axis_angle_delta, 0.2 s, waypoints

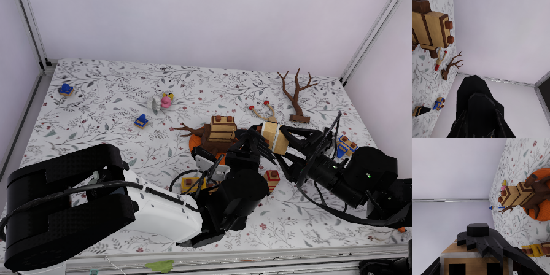R 254 -79 220, 80 58 -16, -10 -12 -99, 74. L 249 3 216, 93 -35 -3, 9 16 98, 29. Camera -122 206 699, 62 -18 -77, -10 -98 15

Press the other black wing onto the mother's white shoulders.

right position: 0.3 -0.5 -0.2; rotation: 0.01 0.02 -1.00 1.5; gripper: 6.1
left position: -0.7 0.6 -0.4; rotation: 0.85 0.20 -0.49 1.3; gripper: 1.7
